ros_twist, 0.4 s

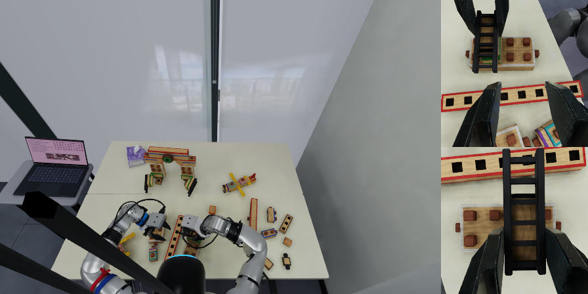R 282 7 95, 13 46 -88, 96 -29 -1, 31. L 267 115 147, -21 -68 -70, -95 30 0, 40. Camera -62 -68 1000, 68 -4 -73, -3 -100 2

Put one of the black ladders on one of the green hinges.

right_twist: {linear: {x: -0.002, y: -0.002, z: -0.001}, angular: {x: 0.00, y: -0.03, z: 0.00}}
right_gripper: {position: 0.000}
left_twist: {linear: {x: 0.000, y: 0.000, z: 0.000}, angular: {x: 0.00, y: 0.00, z: 0.00}}
left_gripper: {position: 0.040}
